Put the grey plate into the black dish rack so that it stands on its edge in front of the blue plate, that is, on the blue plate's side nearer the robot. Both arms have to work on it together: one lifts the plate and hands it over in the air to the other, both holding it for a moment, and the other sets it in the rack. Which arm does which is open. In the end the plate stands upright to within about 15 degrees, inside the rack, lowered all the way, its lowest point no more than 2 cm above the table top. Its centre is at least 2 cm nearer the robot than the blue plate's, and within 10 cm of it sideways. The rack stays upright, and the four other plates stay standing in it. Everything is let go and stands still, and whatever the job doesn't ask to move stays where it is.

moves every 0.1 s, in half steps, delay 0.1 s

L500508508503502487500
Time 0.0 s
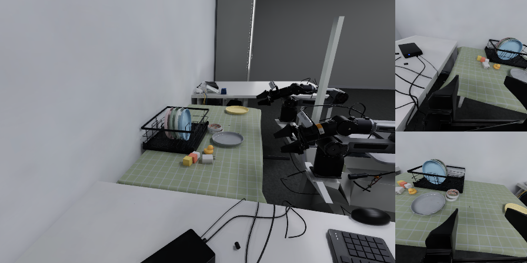C523 R590591601408536517514490598100 L572591448407535510508492599100

L497514515505504474500
L487514537512510451491
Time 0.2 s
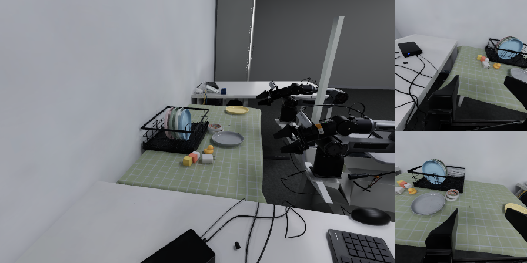C523 R590591601408536517514490598100 L572593449409541511508491599100

L477508558517514433491
L454496585519516425486
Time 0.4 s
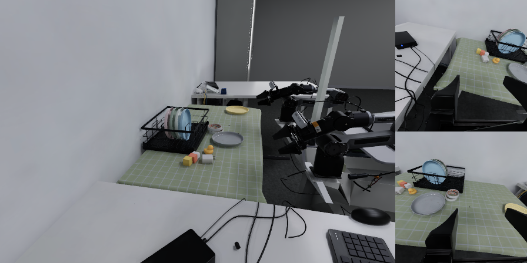C523 R590591601408536517514490598100 L571594452419556516510486598091

L435492603521516422490
L416498621520514427486
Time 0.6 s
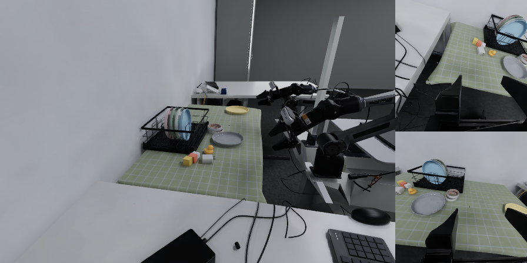C523 R590591601408536517514490598100 L566593460435572524510478597082

L410506630517516433490
L413520642516516440486
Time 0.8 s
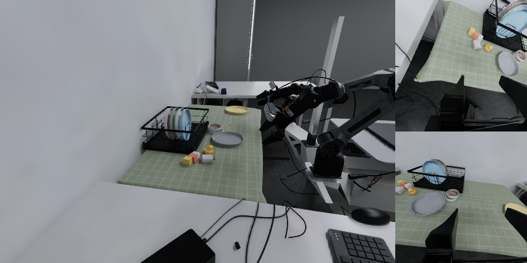C523 R590591601408536517514490598100 L558593470451582529509471595073

L419532645516514446490
L432546647513514453487
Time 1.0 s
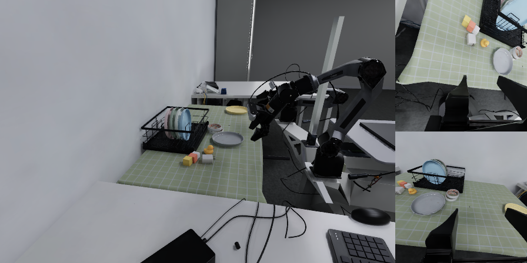C523 R590591601408536517514490598100 L551596482467588534508467594064

L438554647514514456491
L452568646512512459487
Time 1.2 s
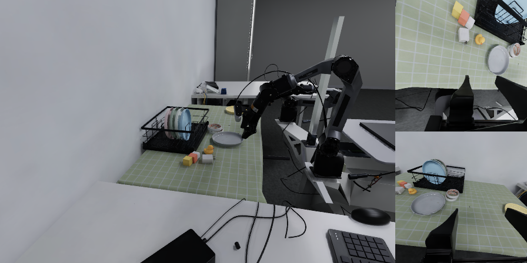C523 R590591601408536517514490598100 L544601494479590538507463593055

L462576646510512461490
L476582635510512467486
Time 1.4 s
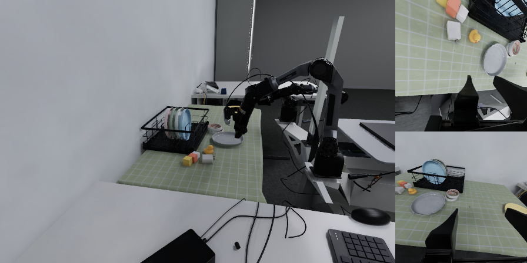C523 R590591601408536517514490598100 L541605503488591540507460592048

L486584623509510472490
L498568588506506480487
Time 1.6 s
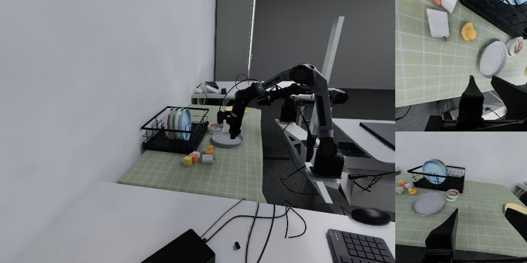C523 R590591601408536517514490598100 L538615516498590543506457590037

L504550560503504487490
L507524533503502493495
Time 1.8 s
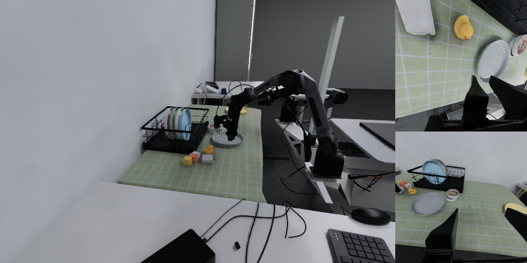C523 R590591601408536517514490598100 L538620521503590543505457590028

L504508520
L502500512
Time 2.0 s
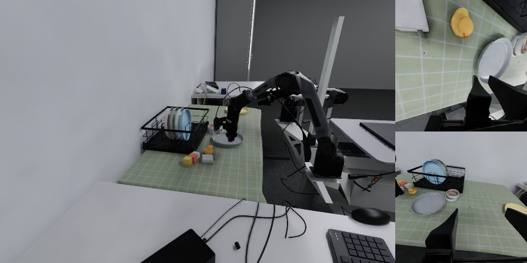C523 R590591601408536517514490598100 L538621522504590543505457590028

L502498510
L502500510
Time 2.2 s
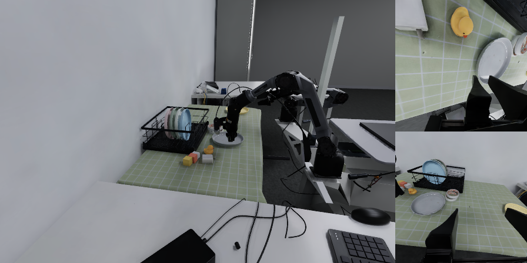C523 R590591601408536517514490598100 L538621522504590543505456590028

L502498510
L502500508
L503500504
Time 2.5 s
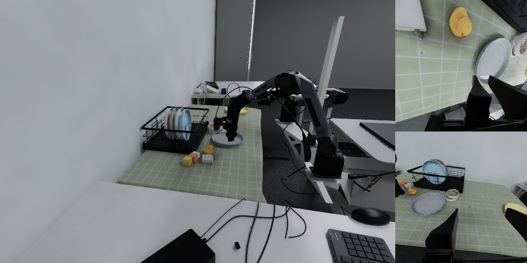C523 R590591601408536517514490598100 L538621523504590544505456590028

hold
hold
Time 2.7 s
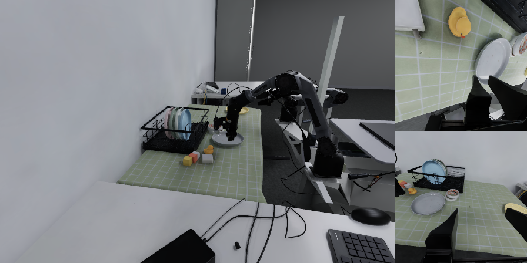C523 R590591601408536517514490598100 L538621523504590544504456589028

hold
L500518512
L501536524500500502500
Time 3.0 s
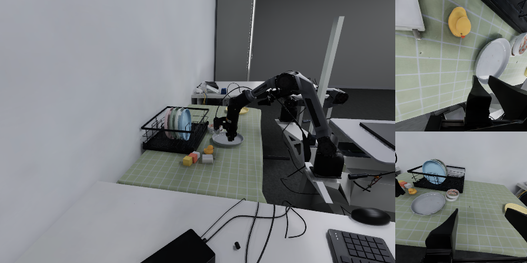C523 R590591601408536517514490598100 L539622524504590544504456589028

L499556537
L494566542504500507500
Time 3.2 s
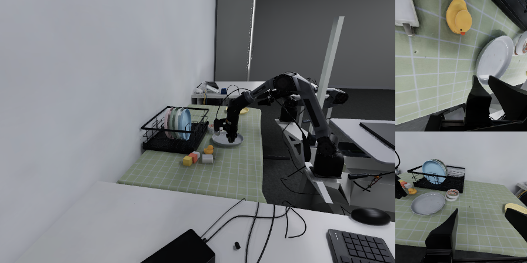C523 R590591601408536517514490598100 L540625525505590544504456590028

L491562538504498507500
L491556535504498507500
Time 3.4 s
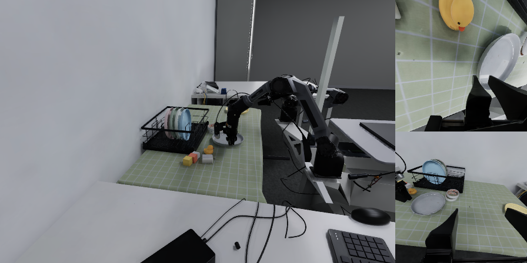C523 R590591601408536517514490598100 L540632530505589545505455589028

L489538525
L489524517
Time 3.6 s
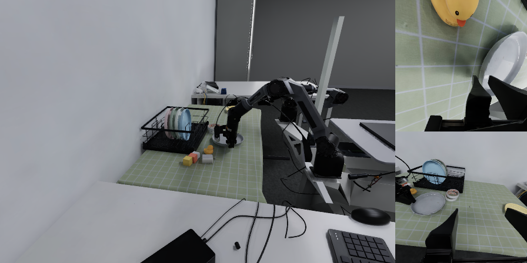C523 R590591601408536517514490598100 L540636531504589545505455589028

L489510508501500504472
L491504504501500504472
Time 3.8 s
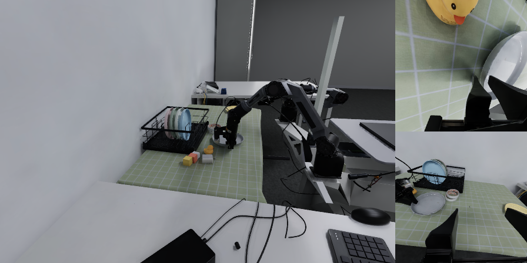C523 R590591601408536517514490598100 L540638533504589545505454589013

L492502502500500502487
L494502499498500502495
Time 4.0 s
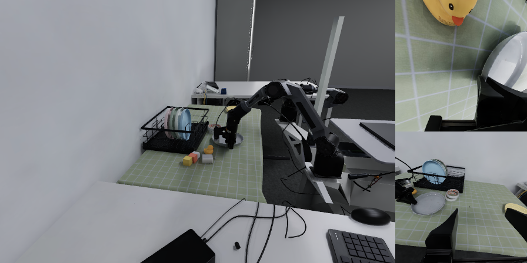C523 R590591601408536517514490598100 L540638533504589546505454589006

L494502499498498502495
L496502499498498502495
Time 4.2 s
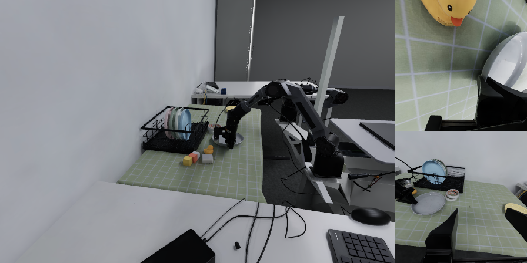C523 R590591601408536517514490598100 L540638533504589546505454589006

L496502499
L496502499
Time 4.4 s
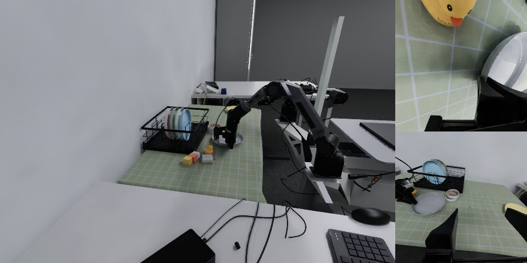C523 R590591601408536517514490598100 L540638533504589546505454589006

L496502499
L496502499
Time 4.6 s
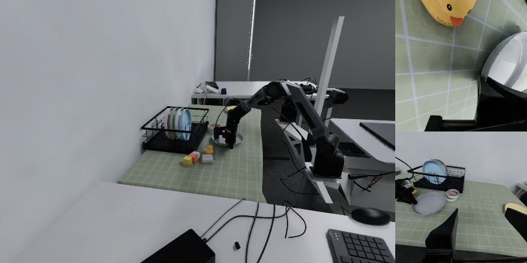C523 R590591601408536517514490598100 L540638534504589546505454589006

L495502497
L495502497
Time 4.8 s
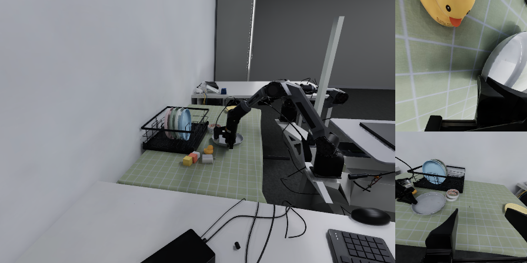C523 R590591601408536517514490598100 L539638534503589546505454589006

L495502497
L498502498
R493490493500496490500 L498482498
R485480489498492478500 L498462498
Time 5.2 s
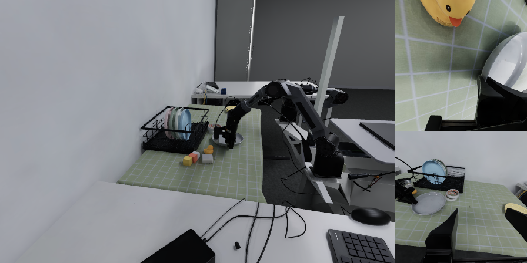C523 R590592601409538517514490598100 L540637534503589545505455589006

R455444479499484465491 L491420498502502510495
R429414470498478458491 L489382498504506518495
